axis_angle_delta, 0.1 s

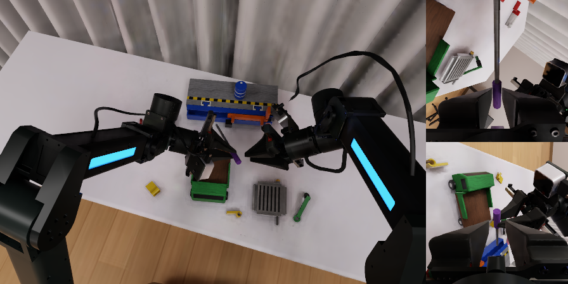R 375 -39 175, -19 78 -60, 6 62 78, 21. L 387 10 143, 6 -94 -32, 59 -23 78, 12. Camera 149 6 763, 38 7 -92, 20 -98 0

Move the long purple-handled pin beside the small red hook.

right position: 0.3 -1.4 0.9; rotation: -0.40 -0.92 -0.04 1.4; gripper: 2.2
left position: 0.0 2.1 -0.2; rotation: 0.72 -0.65 0.24 0.2; gripper: 0.0
